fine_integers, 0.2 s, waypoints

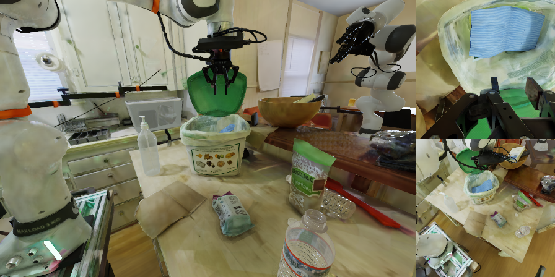R 593 55 349, 8 14 -99, -82 58 2, 36. Camera 283 -509 381, 38 86 -34, 91 -41 -4
59341,5468,34895,-13746,26680,1376,3594

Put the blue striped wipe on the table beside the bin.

59768,4580,32670,-13299,27207,831,3638
